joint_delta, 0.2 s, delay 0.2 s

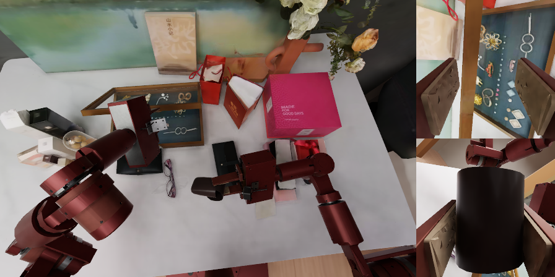R joints 128 -92 -106 -51 98 89 -144, 358 22 197, -21 98 -1, 59 13 79, 36. L joints 38 89 -40 -98 -15 98 27, 536 190 228, 64 -15 -75, -77 -16 -62, 41. Camera 322 46 683, 33 0 -95, 0 -100 0

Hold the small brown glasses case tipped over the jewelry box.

R500500500500500500499487 L522505279530229503551512
